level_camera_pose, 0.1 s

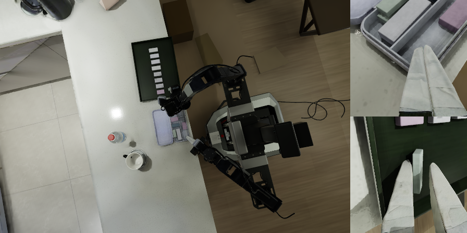R -21 1212 263, -34 77 53, -13 -60 79, 14. L 79 1213 -17, -71 41 57, 63 0 78, 0. Camera 1234, 0 100 9, 100 0 0
R495803316466577553487440579014 L520803246429541557563500578000

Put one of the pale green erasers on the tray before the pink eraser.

R495802314466578553487440579014 L521805245430543557563500577000
